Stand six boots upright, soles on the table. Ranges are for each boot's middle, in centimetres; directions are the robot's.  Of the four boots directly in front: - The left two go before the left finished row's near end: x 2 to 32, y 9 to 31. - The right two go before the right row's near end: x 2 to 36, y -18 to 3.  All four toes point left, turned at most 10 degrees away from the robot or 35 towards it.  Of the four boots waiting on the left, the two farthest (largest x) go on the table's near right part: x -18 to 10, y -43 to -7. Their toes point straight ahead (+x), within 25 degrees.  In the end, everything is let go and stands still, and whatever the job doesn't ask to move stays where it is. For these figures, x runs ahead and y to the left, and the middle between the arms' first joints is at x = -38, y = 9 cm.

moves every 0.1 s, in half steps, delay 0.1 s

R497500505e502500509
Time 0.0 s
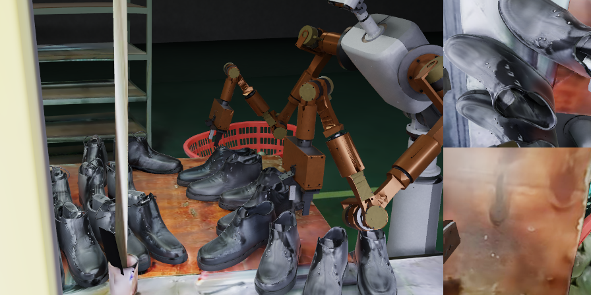C519 R492687804472596494475499597084e561682832 L550654580495600498475500597084e591654566

R491504525501502504500e505496535
R481506549504504509500e513492570
R473504569505504512500e514482603
R470500583507504514500e518468629
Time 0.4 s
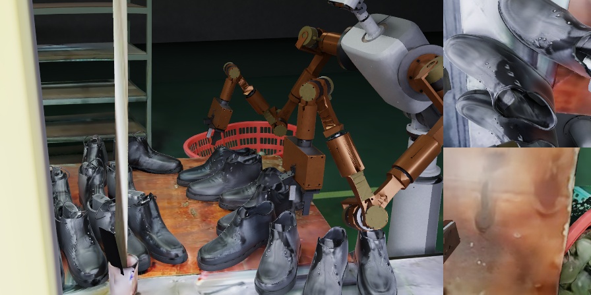C519 R488687812466594496477496597084e563679845 L550654580495600498475500597084e591654566

R470494591506504516500e522450651
R472484590502502515500e524426666
R478476583499498512500e522398674
R485468571497496510500e519372671
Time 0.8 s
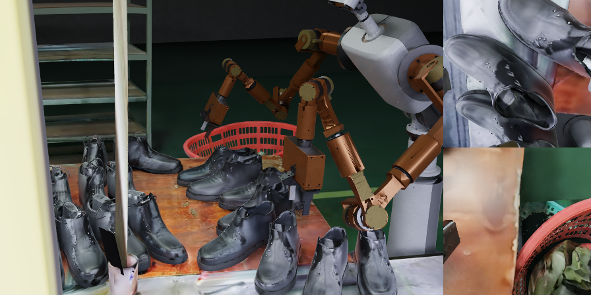C519 R481683829455589496480494598084e567663876 L550654580495600498475500597084e591654566

R493462550494496507500e510348656
R501458527490494499500e498324638
R511460505487496493500e483312609
R520460487485498488500e470300583
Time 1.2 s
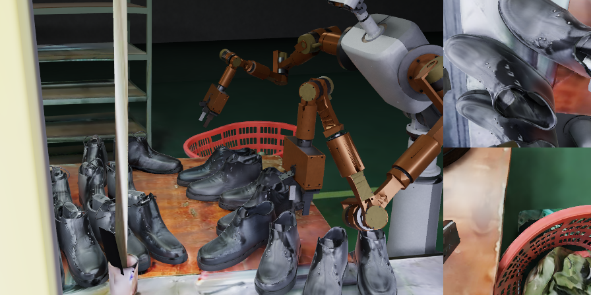C519 R481674834454588487477502597084e566630904 L550654580495600498475500597084e591654566

R527464468484500483500e459300553
R531472454483502479500e444310522
R533478445483504477500e437324496
R535486439484508475500e430344475
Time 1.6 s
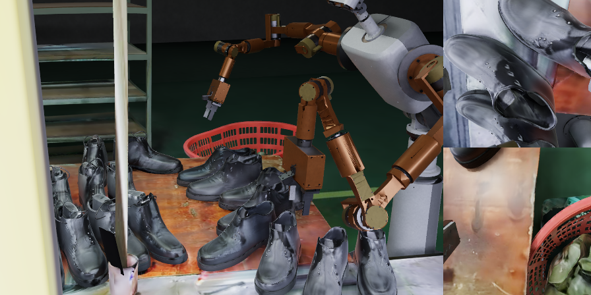C519 R488668824468591475480520596084e556592911 L550654580495600498475500597084e591654566

R535494437488508474500e428370460
R525490445491510479500e436398454
R525500451493510481500e446424455
R519504466496506484500e460446464
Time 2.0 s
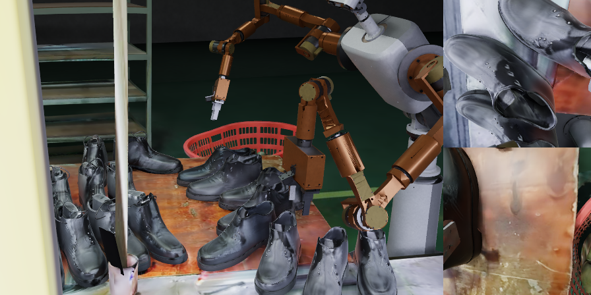C519 R494666810481593468492531595084e544569905 L550654580495600498475500597084e591654566

R510504480498504491500e475470477
R502502494e492490492
hold
hold
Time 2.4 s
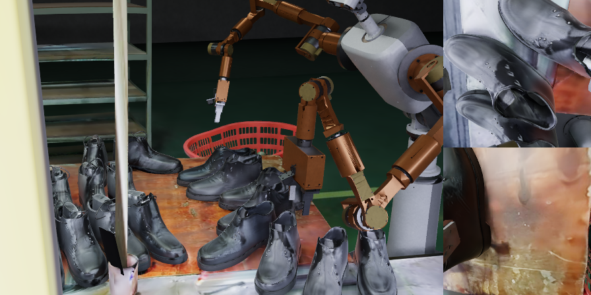C519 R496667808484593468495532595084e539562900 L550654580495600498475500597084e591654566

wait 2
R494496498504498501500e492494492
R484488490514498502500e462468463
R474478466524498502500e425442418
R470478432531496502500e393436372
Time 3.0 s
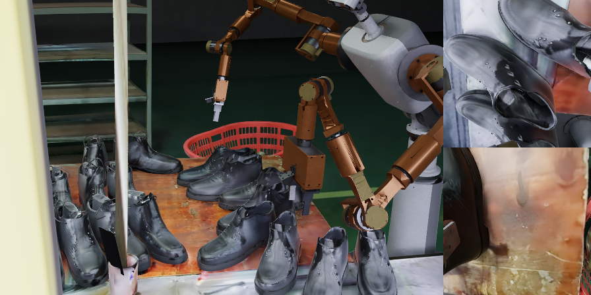C519 R493664805484596477495523597084e531558890 L550654580495600498475500597084e591654566

R483490392532494502500e375452332
R509508358528492503500e375482308
R538524334520488501500e386514298
R562534336513488499500e412540311
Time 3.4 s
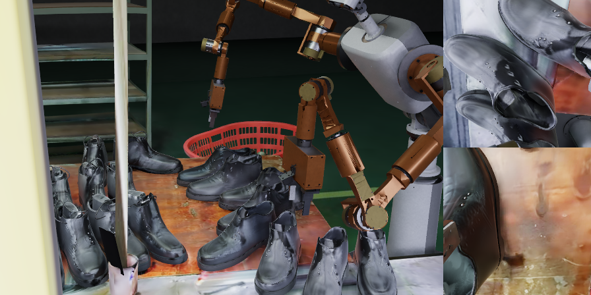C519 R493664777482598495491503600084e509553857 L550654580495600498475500597084e591654566

R569536365507492498500e439550347
R551526416503496497500e467538404
R521512468e489518462
R503502497
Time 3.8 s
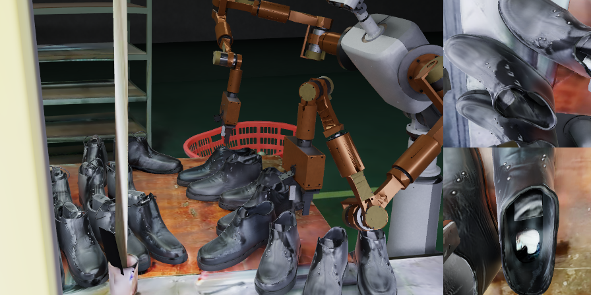C519 R504669758484599497487501599084e499559834 L550654580495600498475500597084e591654566

hold
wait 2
R498512501
R497524503
R497528503501502502500
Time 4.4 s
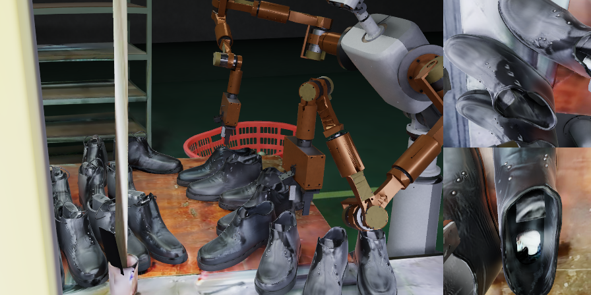C519 R503671758484599497487501599084e498560833 L550654580495600498475500597084e591654566

R497528505
R497528503
R497528503
R498528501
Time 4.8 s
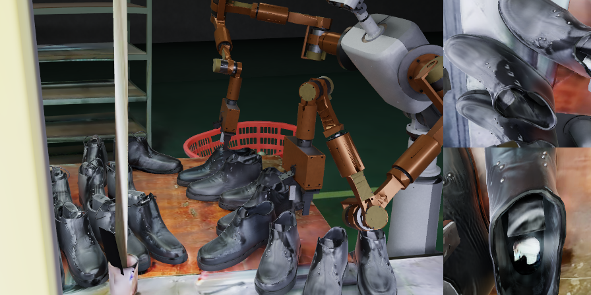C519 R502677759482598498488500599084e497563831 L550654580495600498475500597084e591654566

R499528502
R500528500
R500528500
R500530500
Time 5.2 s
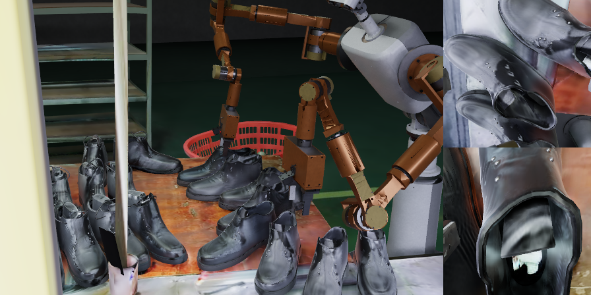C519 R502683759482598497488500599084e496567830 L550654580495600498475500597084e591654566

R500530500
R502530501
R502520501
R499508502500502500460
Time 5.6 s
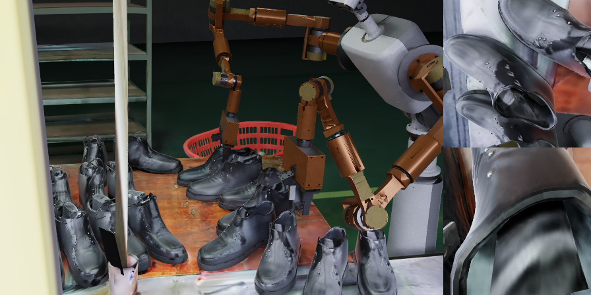C519 R502688759483598498488500599084e496570828 L550654580495600498475500597084e591654566

R500502500500502500460
R500500500500500500460
R500500500500500500460
R500500500500500500460
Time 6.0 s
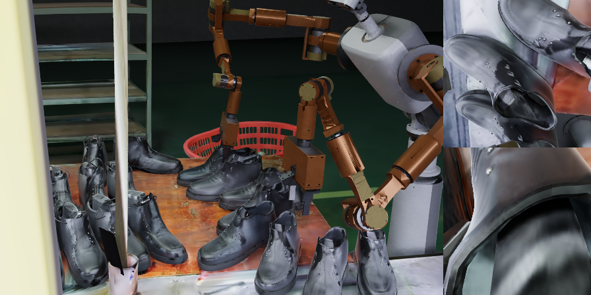C519 R502688759483598497488501599064e496570828 L550654580495600498475500597084e591654566

R500500500500500500460
R500478500
R500456500
R499432502
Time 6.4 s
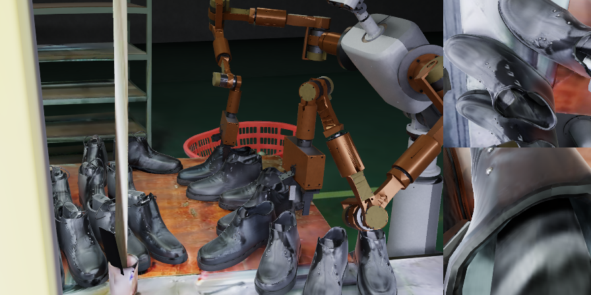C519 R502685760483598499489499599064e496567829 L550654580495600498475500597084e591654566

R499414498
R482422491499488502490
R469436484498478499490
R459450477498470499490
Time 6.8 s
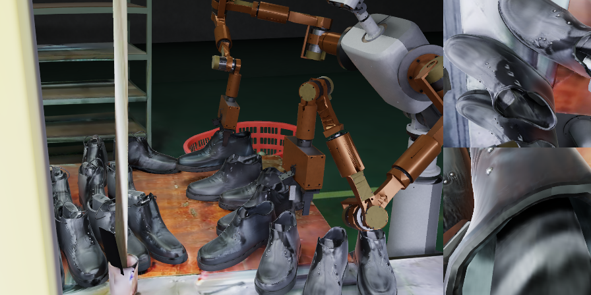C519 R500670758484599497479499598064e499560833 L550654580495600498475500597084e591654566

R447458474500466500490e506482508
R446462471500464500490
R444460471499464502490
R446460471500466500490
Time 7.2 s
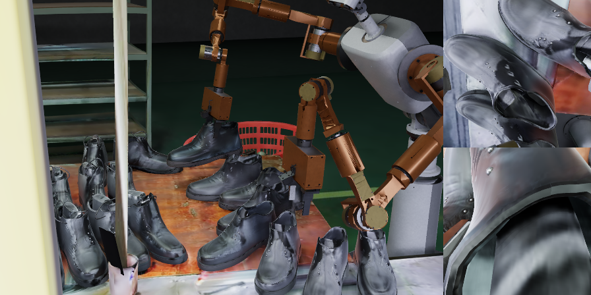C519 R489661753485599493453499588064e500557835 L550654580495600498475500597084e591654566

R446460471500466500490
R446460471498464499490
R446460471498464499490
R446462471500464500490
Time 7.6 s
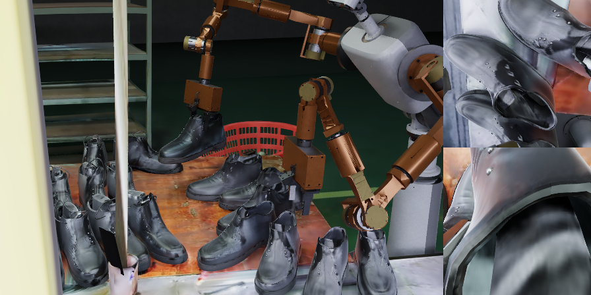C519 R477653747487599488431500572064e499557834 L550654580495600498475500597084e591654566

R446462471500464500490
R457468476498470499490
R466474481500474500490
R482488489500486500490
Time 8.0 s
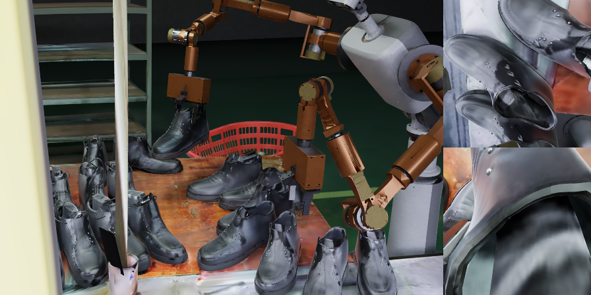C519 R467647743490599486416499554064e499558832 L550654580495600498475500597084e591654566

R495496495
hold
hold
hold
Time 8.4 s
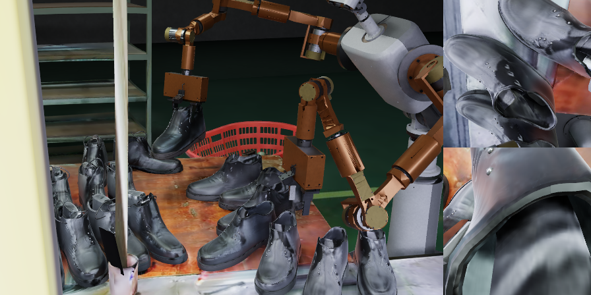C519 R467646742491599486415500553064e498559830 L550654580495600498475500597084e591654566

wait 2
R498502499e499502498
R495506497501496498490e498504493
R489514493502490499490e495510486
R484520490502484499490e494514482
R481526487501480498490e494518478
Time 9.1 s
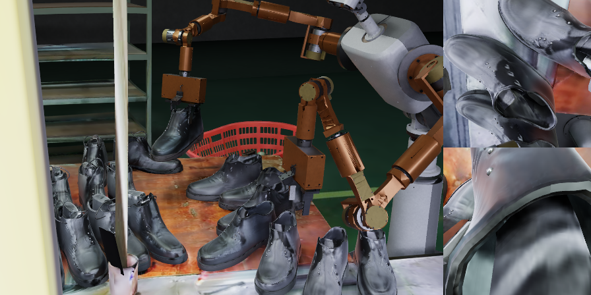C519 R464648741493599486411500546064e498561828 L550654580495600498475500597084e591654566

R477532486501478498490e492524475
R476538483502474499490e492528469
R474542483501472498490e491530464
R472546482501470498490e493534465
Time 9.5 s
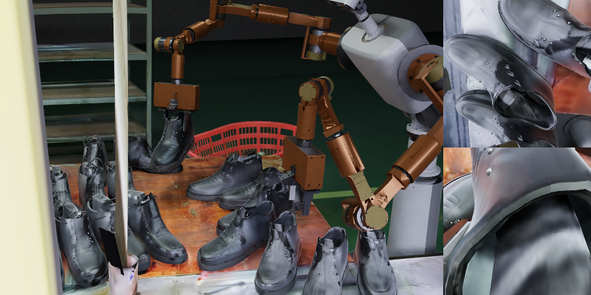C519 R459656737496599485404501528064e496566822 L550654580495600498475500597084e591654566

R471550484501470498490e493538463
R475552485501468498490e493540463
R477554486500468500490e495540464
R476556488498470499490e497540464
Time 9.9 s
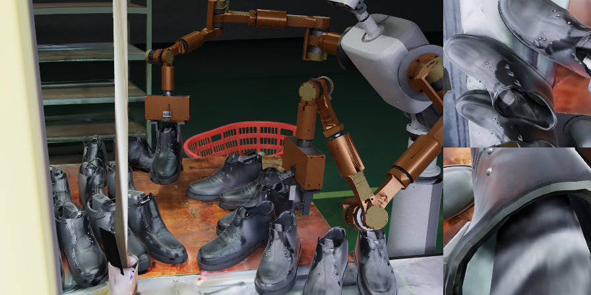C519 R453666734500599485400501504064e495574815 L550654580495600498475500597084e591654566

R478554490499470498490e499540467
R481552493498472499490e499540467
R486550492498474499490e499536471
R486544496500478500490e501534473
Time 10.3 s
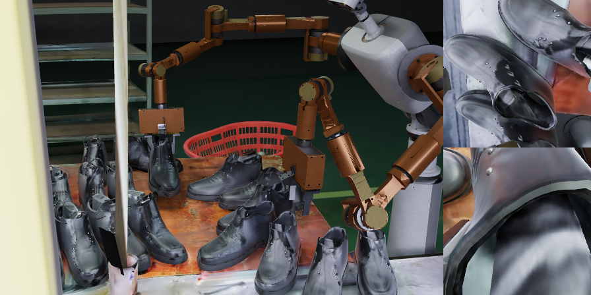C519 R448677733504599484402501482064e494581809 L550654580495600498475500597084e591654566

R491538496500482500490e502528478
R492532498498484499490e502522484
R496524499498488499490e501516490
R498514499500494500490e502510494
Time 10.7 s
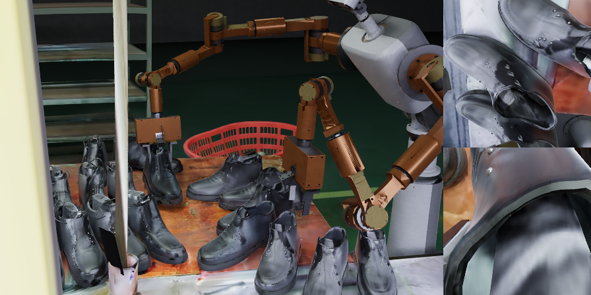C519 R446683732506599484404501470064e495586805 L550654580495600498475500597084e591654566

R500506500e501504498
hold
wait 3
R499512498
R499524498
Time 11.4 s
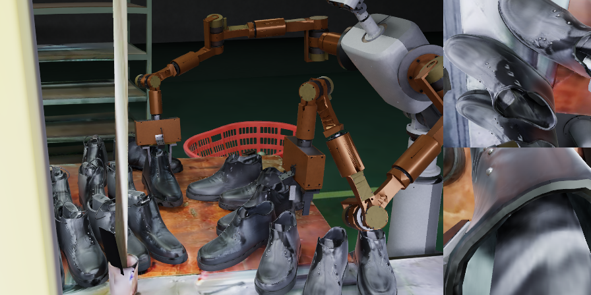C519 R446685732506599484405501470064e495588804 L550654580495600498475500597084e591654566

R500530500
R502518501
R500506500498500499521
R498502499498500501521
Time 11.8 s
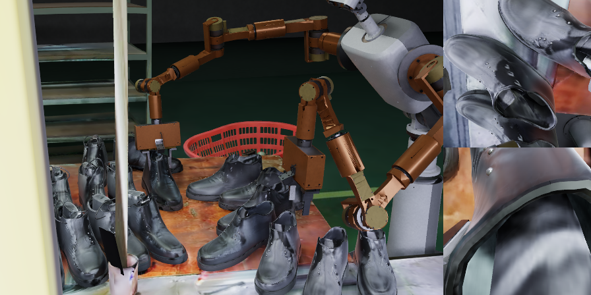C519 R446688732506598483405500469071e495590803 L550654580495600498475500597084e591654566

R500500500500500500514
hold
hold
hold
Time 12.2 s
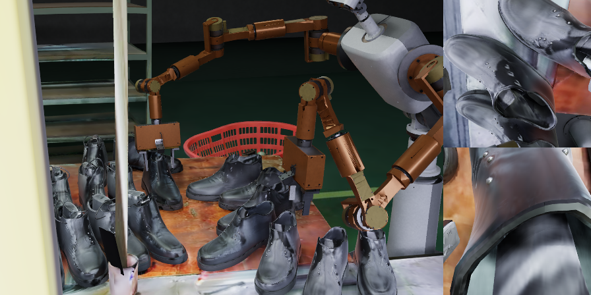C519 R446688731506598483405500470084e495589803 L550654580495600498475500597084e591654566

R500476500
R500452500
R498432499
R499422502
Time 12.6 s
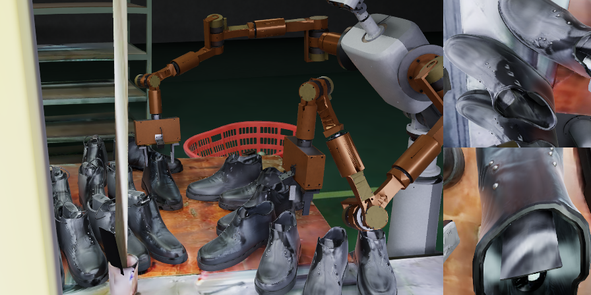C519 R446680731506598483405500469084e495585805 L550654580495600498475500597084e591654566

R508432500499506502500
R519444499499512502500
R531456502500524500500
R541466503500534500500
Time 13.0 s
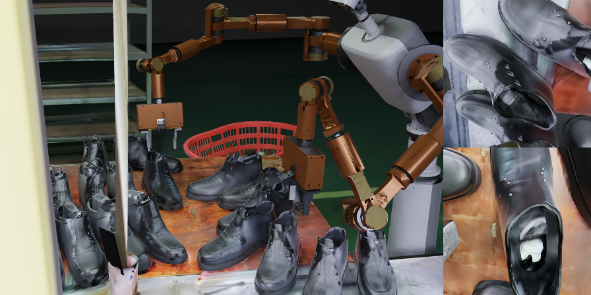C519 R451667730504598482402500480084e495576810 L550654580495600498475500597084e591654566

R545470504500536500500
R545468504500534500500
R543468503500534500500
R543468501500536500500
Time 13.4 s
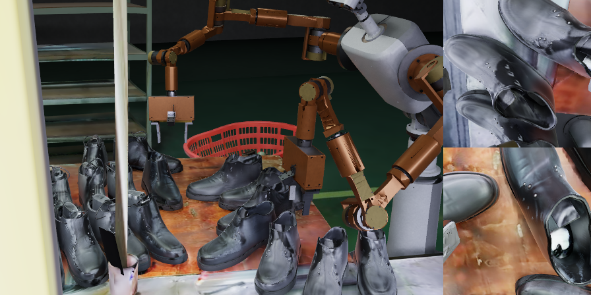C519 R460661731500598481400501508084e496567817 L550654580495600498475500597084e591654566

R545470502499536502500
R545468502499536502500
R539472502500534500500
R533476500500534500500
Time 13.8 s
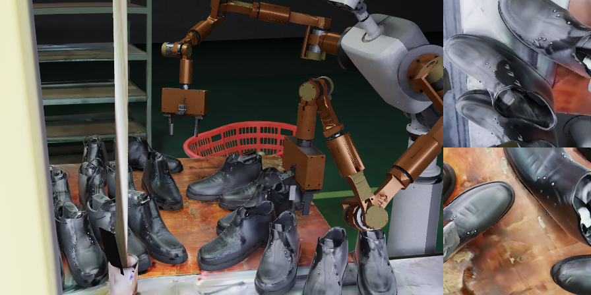C519 R470655731495598482406501535084e497560820 L550654580495600498475500597084e591654566

R516488500500520500500
R502494501
hold
hold
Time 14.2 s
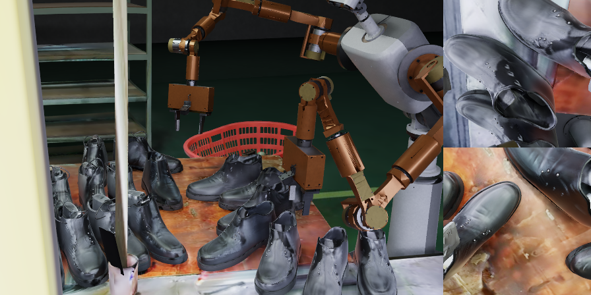C519 R472653731493598483410501543084e498557821 L550654580495600498475500597084e591654566

hold
R506504500e499502498
R525516498505502497500e495514495
R547528496508504494500e490532489
R567542497509506490500e489548489
R580548496509508490500e487560488
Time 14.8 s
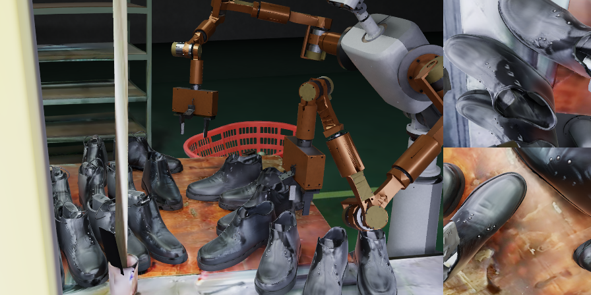C519 R481659731497599488411503546084e497563819 L550654580495600498475500597084e591654566

R587550498511510490500e487572486
R590546497510512492500e488582484
R587540500509516496500e491590485
R579534500508520500500e495596488
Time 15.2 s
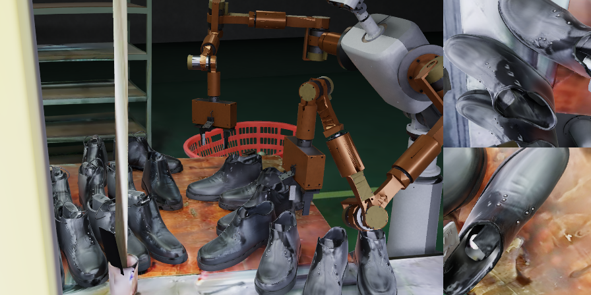C519 R499668731501600495417503555084e494579817 L550654580495600498475500597084e591654566

R566526501505524503500e499598489
R553520502501528504500e503596495
R539514502498532508500e509594498
R526508503496534509500e512590501
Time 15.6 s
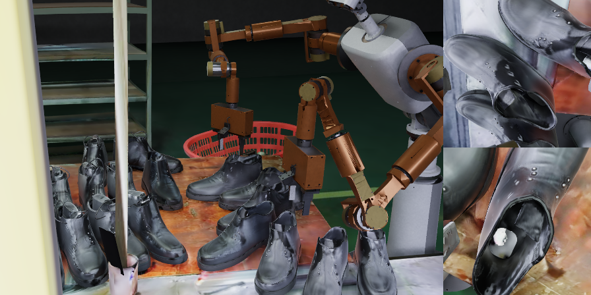C519 R511672731496600497430499572084e495598815 L550654580495600498475500597084e591654566

R517504505494536509500e514584502
R508500508494536509500e515574504
R502498509494534509500e515564504
R498498508494530509500e515552506
